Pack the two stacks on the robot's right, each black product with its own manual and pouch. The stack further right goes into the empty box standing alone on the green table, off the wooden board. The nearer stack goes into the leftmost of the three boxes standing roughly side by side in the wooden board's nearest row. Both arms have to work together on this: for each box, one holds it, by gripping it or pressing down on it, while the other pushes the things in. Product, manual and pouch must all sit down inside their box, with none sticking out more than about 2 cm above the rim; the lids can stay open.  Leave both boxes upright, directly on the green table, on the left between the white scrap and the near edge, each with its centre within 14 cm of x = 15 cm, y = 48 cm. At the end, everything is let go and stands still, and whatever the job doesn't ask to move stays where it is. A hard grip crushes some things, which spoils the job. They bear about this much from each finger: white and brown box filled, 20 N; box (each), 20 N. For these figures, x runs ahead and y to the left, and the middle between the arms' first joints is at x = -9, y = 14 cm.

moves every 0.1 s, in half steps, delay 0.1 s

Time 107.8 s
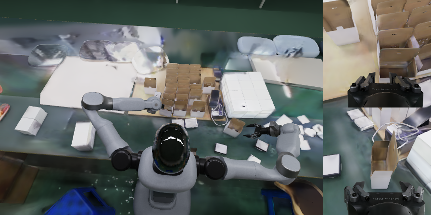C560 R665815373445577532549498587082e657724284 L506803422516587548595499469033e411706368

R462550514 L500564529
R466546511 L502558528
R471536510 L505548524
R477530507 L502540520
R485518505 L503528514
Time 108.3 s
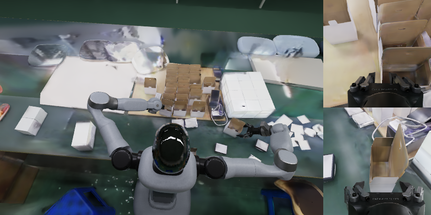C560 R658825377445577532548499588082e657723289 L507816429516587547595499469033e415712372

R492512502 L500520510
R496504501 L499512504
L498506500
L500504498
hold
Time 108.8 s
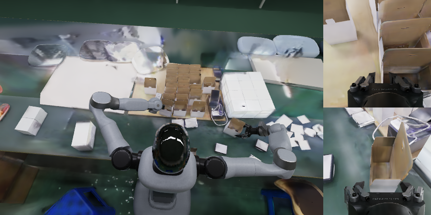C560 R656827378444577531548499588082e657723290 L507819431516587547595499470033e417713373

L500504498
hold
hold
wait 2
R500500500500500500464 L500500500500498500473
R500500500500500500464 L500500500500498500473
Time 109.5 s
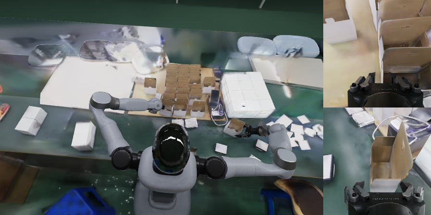C560 R656827378444577531548499588078e657723290 L507819431515587547595499470028e417713373

R500500500500500500474 L500500500500500500482
R500498500500500500492
R500488500 L498500500500500498500
R500478500
R493462495 L492498502498500492500
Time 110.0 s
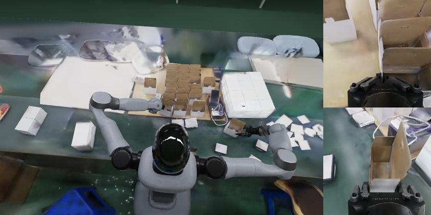C560 R656826377445577531548500588052e657723288 L507820431516587547595499470002e416714373

R487454488500500500506 L492498502497500486500
R470448471502498502500 L486492501498498488500
R457446458 L487486495496500491500
R435456442504496501500 L486474493499502494500
R419464435 L484468493
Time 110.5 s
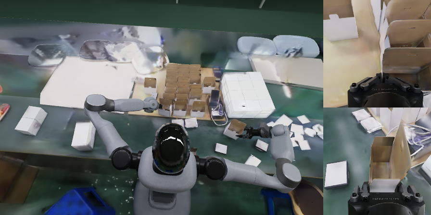C560 R651817369445578529548500588052e655728272 L504818430522586545595491470002e410714369

R403474444 L491472487501500504500
R398482458503500504500 L491476487501500506500
R385490478500502502500 L501484494
R382494489498502500500e484494462 L502492498
R375498499496496501500e498484488
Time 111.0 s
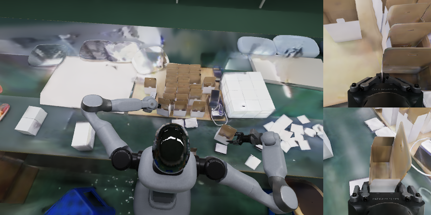C560 R627813358445578531549500587052e648736252 L502813428521587545595493470002e407711366

R376504503496494501500
R378518504498488500500
R380528504500482502500
R401542504502480502500
R421552504502480502500
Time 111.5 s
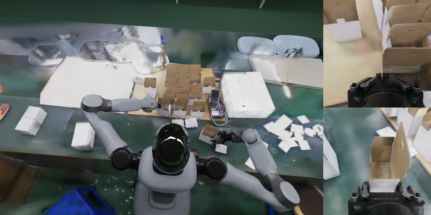C560 R599817360443578526543501590052e650732255 L502813428521587546595493470002e407711366

R449550500502486502500
R469542498500490502500
R489530498
R498518500
R500508500
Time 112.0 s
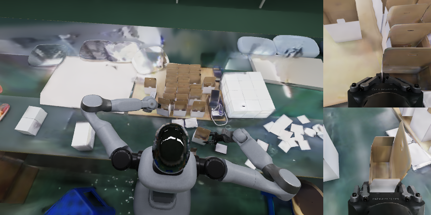C560 R589827361440577522534500594052e654729267 L502813428521587546595493470002e407711366

hold
hold
hold
R500502500500500500533 L500496488502500502500
R500502500500500500533 L497490474
R507490496500500500525 L495482446503500504500
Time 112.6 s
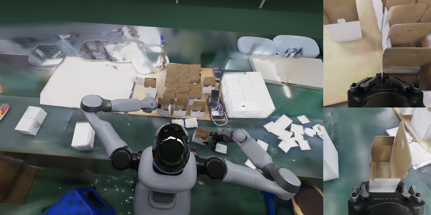C560 R589828361440577522534500594068e654729267 L502812427520586546595494470002e406711365

R513482495500500500508 L491478426503500504500
R529464494 L494484399501504506500
R541450490 L489490384500504508500
R564444485504500497500 L491512384497506507500
R581446477503498495500 L488530390497506505500
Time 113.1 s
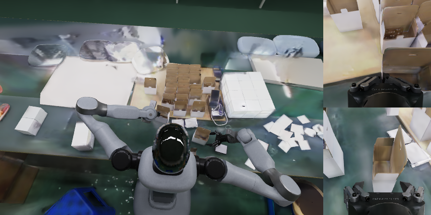C560 R595820357439577521533501594084e652731259 L499808407517586548595499470002e402709362

R600468471503498493500 L486554413
R609490464503496493500 L490564431498504500500
R617518454499498494500 L491558457
R623536451497500495500 L494546473498504500500
R611542455e502478500 L498528490
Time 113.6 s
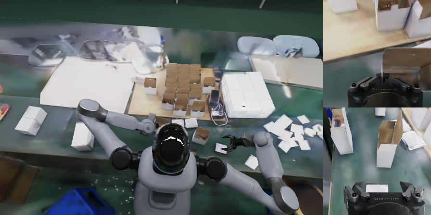C560 R620817347442579518528498596084e647734250 L497819390517587547594500466002e402715362

R596540458e508474509 L497518495
R567528470 L498508500
R547518480 L498504500
R521508492
R507504496
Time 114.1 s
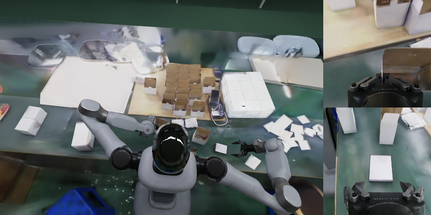C560 R638824340443580518529499596084e648731250 L497822389518587547594500466002e402716362

hold
hold
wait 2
R492506502 L502494500500500500540
R487516505 L502484498500500500540
R473532506 L502456498500500500540
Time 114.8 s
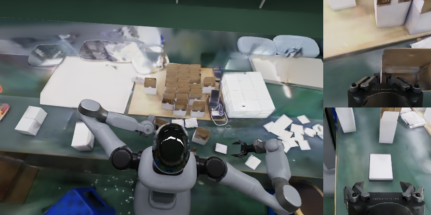C560 R638825340443580519529499596084e648730251 L496822389517587546594500466022e401715362

R463544508 L499434496500500500540
R458544506e513484526 L505420505502500498535
R460542506e511486526 L506416511502500498522
R470528502 L513436534504500499508
R482516500 L518460549
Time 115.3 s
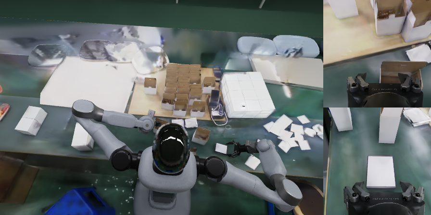C560 R629835342443580519529499596084e650728256 L497806390517587546594499466077e399709358

R494506501 L520498559
L524520567
L515534556
L510536547
L499512527500502500500
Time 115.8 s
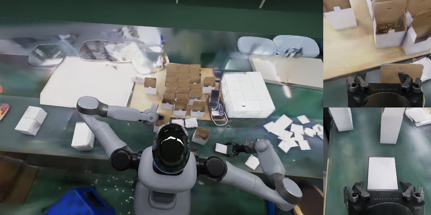C560 R628836342443580518529499596084e651728256 L502808403518586547594499466078e403708362

L491486514502506500500
L482462504505518497500
L476452493509528494500
L471464486512538489500
L473480479514546487500
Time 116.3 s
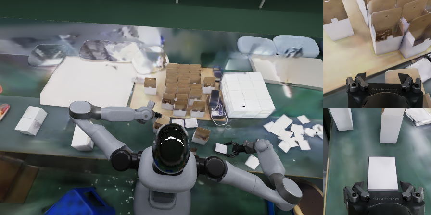C560 R628836342443580518529499596084e651728256 L499802406529583548587499450078e394709352

L467498476512544487500
L469502480512542487500
L466510482512542487500
L464512485511542485500
L465520487511544483500
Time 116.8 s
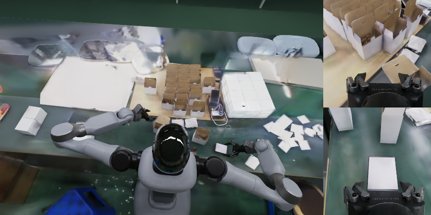C560 R628836342443580518529499596084e651728256 L493801400558572539557498418078e377719325

L463528489511548483500
L463542487509550482500
L463548489507552482500
L467558488501558485500
L470562492501560485500e554482636
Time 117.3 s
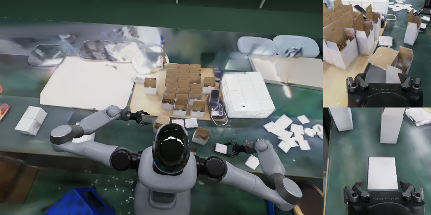C560 R628836342443580518529499596084e651728256 L488808393582556508510500401078e377721324

L473560495500552488500
L471558496498546492500
L480540502499532494500
L487528509500520498500
L493512506500510498500
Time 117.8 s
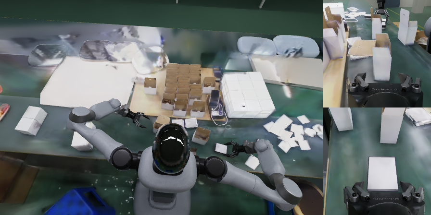C560 R628836342443580518529499596084e651728256 L483820389583548472468500405078e390721350

L499502506
L501498506
L503498504
L503498504
hold
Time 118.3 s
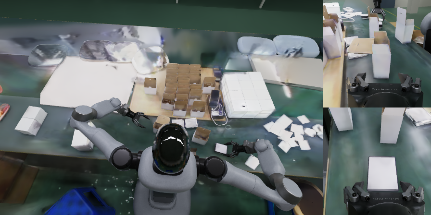C560 R628836342443580518529499596084e651728256 L483821390583547469465500406078e393723353

hold
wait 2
R500500500500500500481 L509504496
R500500500500500500481 L519508492
R500498500500500500486 L538516484
L549520478
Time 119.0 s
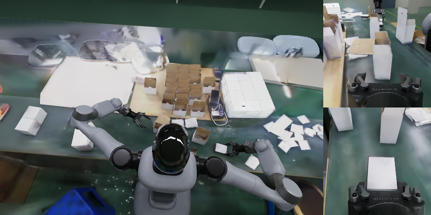C560 R628836342443580518529499596070e651728256 L486822389583547470466500406078e393723354

R494496501 L560522472
R489494506 L562524471
R479492508500500500506 L554520473
R473492509 L544514477
R472498512 L532508485
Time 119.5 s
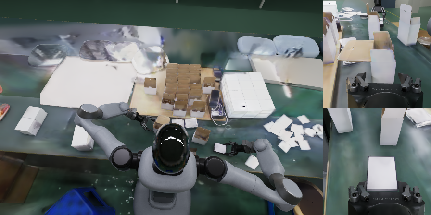C560 R625836343443580518529500596070e651728256 L499827384583547470465500406078e397725359

R475502509 L522506489
R482504504 L509504496
R490504502 L504502497e510490510
R496504501 Le508488509
hold
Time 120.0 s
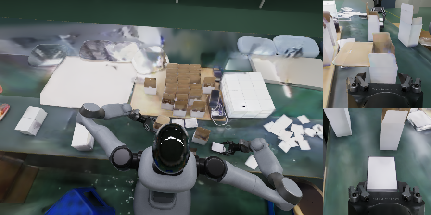C560 R621836344443580518529499596070e651728257 L503828383583547469465500406078e399725361

hold
hold
hold
R500500500500500500514
R500500500500500500511
R508504498500500500508
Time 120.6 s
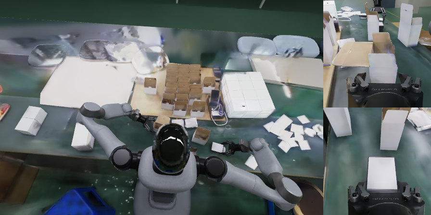C560 R621836344443580518529499596076e651728257 L503828382583547469465500406078e400724361

R516506497
R525512493
R527516491
R527516491
R525516493
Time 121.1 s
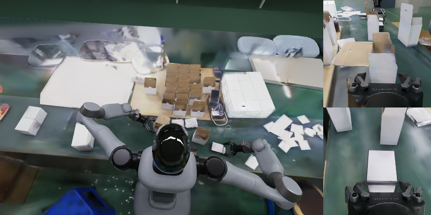C560 R625839343443580518529499596080e652728258 L503828382583547469465500406078e400724361

R515512495
R507508496
R502504500
hold
hold
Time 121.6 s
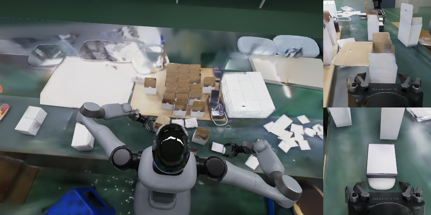C560 R628841342443580518529499596080e652728260 L503828382583547469465500406078e400724361

hold
hold
R500500500500500500460 L500500500500500500469
R500498500500500500460 L500500500500500500469
R500498500500500500460 L500498500500500500477
R500498500500500500460 L500494500500500500494
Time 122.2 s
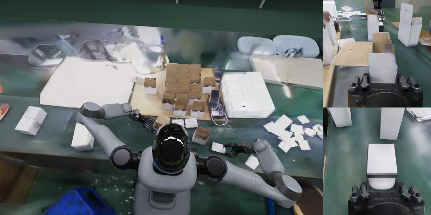C560 R628841342443580518529499596058e652728259 L503828382583547469465500406052e399724361

R500490498500500500460 L500478500502500500495
R498480498500500500460 L500464500502498500495
R495456503503500504460 L497446507511492496495
R489436504503498505490 L492434512519486494505
R476412505506496511490 L486430521533476491500
